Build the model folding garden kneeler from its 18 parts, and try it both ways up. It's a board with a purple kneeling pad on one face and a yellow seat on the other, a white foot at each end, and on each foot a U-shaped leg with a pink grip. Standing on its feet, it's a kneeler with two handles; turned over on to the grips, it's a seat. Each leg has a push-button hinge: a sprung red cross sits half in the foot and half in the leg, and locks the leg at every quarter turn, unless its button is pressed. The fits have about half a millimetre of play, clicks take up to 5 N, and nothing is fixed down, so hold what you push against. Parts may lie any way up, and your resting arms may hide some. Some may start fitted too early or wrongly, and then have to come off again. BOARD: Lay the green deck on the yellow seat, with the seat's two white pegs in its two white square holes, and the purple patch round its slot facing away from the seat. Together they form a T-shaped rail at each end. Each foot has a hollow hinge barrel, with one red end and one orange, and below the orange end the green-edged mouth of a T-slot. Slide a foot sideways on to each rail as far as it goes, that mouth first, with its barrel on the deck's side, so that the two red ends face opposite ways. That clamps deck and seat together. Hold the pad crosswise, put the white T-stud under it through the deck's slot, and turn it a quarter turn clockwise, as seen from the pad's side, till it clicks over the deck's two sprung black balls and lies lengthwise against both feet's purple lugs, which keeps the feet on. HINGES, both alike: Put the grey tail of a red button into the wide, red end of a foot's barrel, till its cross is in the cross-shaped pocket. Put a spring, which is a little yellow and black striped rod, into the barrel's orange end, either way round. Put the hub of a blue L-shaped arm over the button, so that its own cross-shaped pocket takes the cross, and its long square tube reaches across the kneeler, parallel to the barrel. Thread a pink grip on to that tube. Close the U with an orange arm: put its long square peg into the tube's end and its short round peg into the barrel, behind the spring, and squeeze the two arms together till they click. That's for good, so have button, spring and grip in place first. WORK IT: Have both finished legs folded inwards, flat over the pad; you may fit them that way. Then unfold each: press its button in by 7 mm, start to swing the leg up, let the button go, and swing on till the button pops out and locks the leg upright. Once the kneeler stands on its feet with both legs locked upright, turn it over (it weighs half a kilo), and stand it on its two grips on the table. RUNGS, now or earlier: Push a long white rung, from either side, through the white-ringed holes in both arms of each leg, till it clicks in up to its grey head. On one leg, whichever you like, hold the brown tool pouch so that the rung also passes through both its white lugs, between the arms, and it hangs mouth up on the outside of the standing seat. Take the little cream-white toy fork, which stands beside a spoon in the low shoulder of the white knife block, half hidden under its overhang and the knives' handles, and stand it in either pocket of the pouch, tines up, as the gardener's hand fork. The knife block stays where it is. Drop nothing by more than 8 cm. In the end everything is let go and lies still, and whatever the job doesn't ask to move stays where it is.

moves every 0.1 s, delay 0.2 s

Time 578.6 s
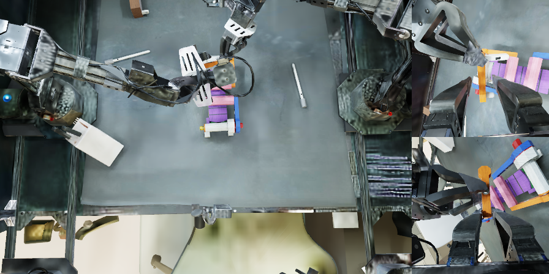C579 R508717342454571447542570558013 L501721344543570557528550418034

L500500501500500500467
L500500501500500500467
L501500500500500500481
L500500501500500500490
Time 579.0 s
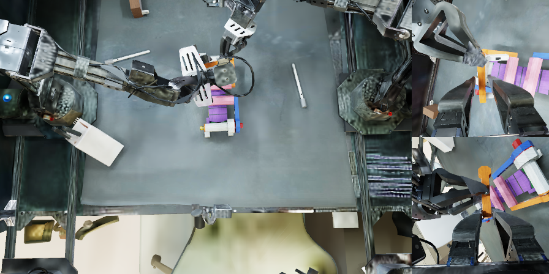C579 R508717342454571447542570558013 L501721344543570557528549418016

L500499501500500500490
L500500500500500500490
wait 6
R501500500500500500514
R501500500500500500512
R501500500500500500509
hold
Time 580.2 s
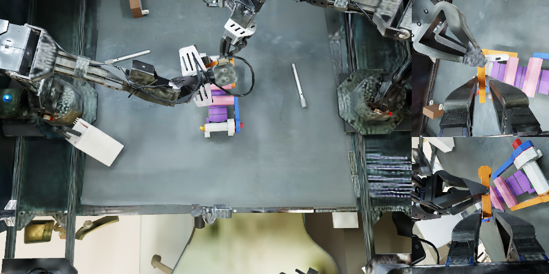C579 R508717342454571447542570558019 L501721344543570557528549418011

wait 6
R503496503
R506491507
R512485513
R516479519501500501500
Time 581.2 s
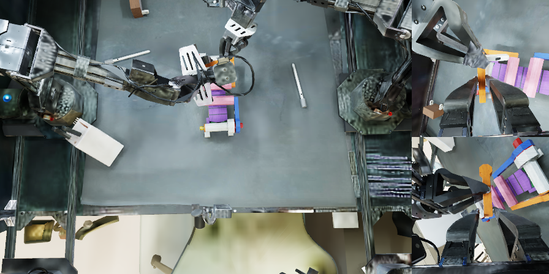C579 R508717342454571447542570558024 L501721344543570557528549418011

R517490512506498504500
R516504502511495506500
R516522489515492507476
R515531481516491507476
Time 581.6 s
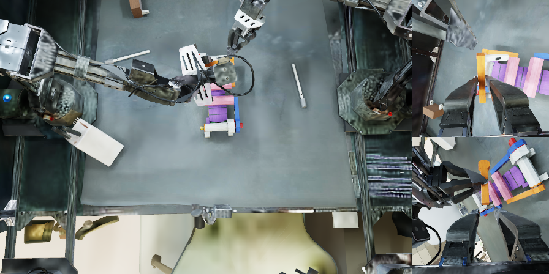C579 R514713346453572449539569561024 L501721344543570557528549418011

R510525483512493505489
R510526483512493505500
R512530482514492506500
R510526485511493505500
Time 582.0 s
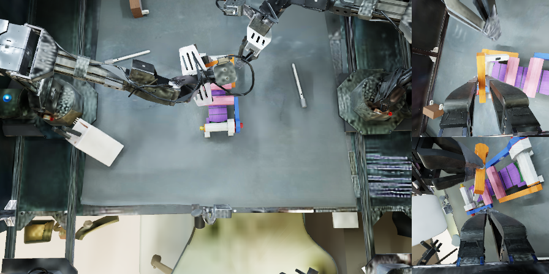C579 R519721341451575457526560575000 L501721344543570557528549418011

R511527483511493505500
R512530482513492506500
R510526484511493505500
R510527482511493505500
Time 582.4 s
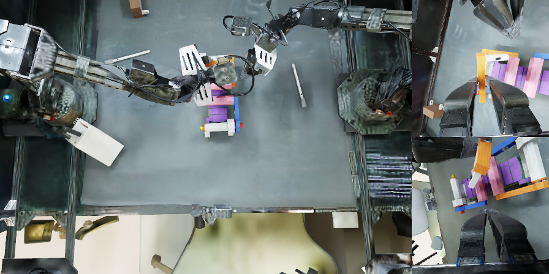C579 R523729335448577464513550586000 L501721344543570557528549418011

R512531481513493506500
R510526484511494504500
R507526484510494504500
R505527485510494504500
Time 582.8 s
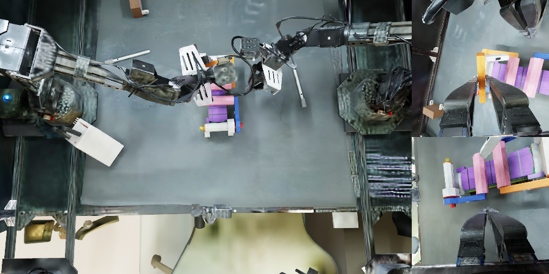C579 R526738329444577470501536593000 L501721344543570557528549418011

R500522487507496502500
R495517491503498499500
R496512497 L499500499498497500490
R498509499 L498499497496494500490
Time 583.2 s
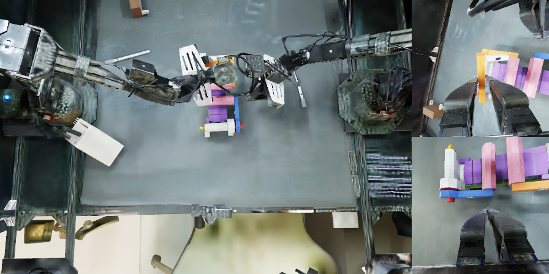C579 R527743325440576475492526596000 L501721344543570557528549418011

R498507500 L495500494492488500490
R498507499 L492502490489484500490
R498506499 L490504487488482500490
R498503499 L489505485487482501490
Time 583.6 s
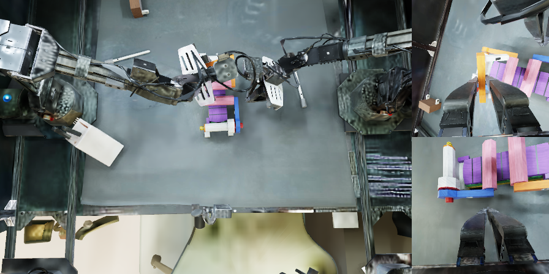C579 R527745324441577475493525596000 L500721343538573556536544418011

R499502499 L488507483487482501490
L488508483487482501490
L486510481487482501490
L486511480487482501490
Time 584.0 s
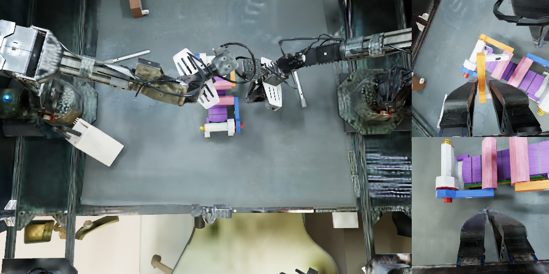C579 R526746324442577475492525596000 L497722338526581552555532423011

L486512479487482501490
L485513480487482501490
L484514479487481501490
L484515478487482501490
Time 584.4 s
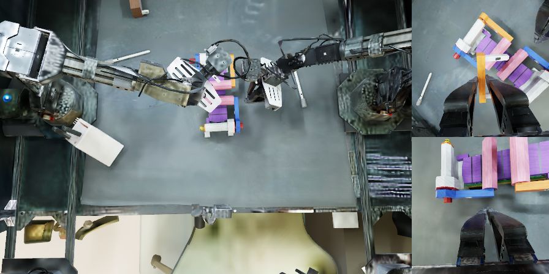C579 R526746324442578475492525596000 L492725332516589543572520433011

L484517479487482502490
L483518480487482502490
L481520481487481502490
L481521481487482503490
